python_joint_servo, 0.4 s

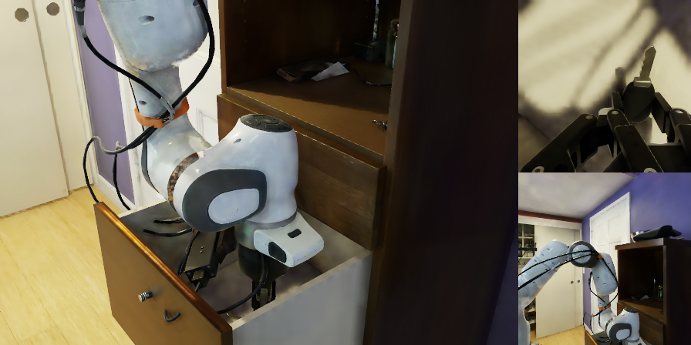R joints -18 41 4 -127 -11 168 34, 502 -112 -95, 0 0 -100, 59 81 0, 32. Camera 124 -642 513, 51 73 -46, 82 -57 0
arm.servo_j([-0.314, 0.720, 0.064, -2.219, -0.198, 2.928, 0.585])
arm.gripper.move(0.032)

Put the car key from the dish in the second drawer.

arm.servo_j([-0.314, 0.720, 0.064, -2.218, -0.198, 2.928, 0.589])
arm.gripper.move(0.047)
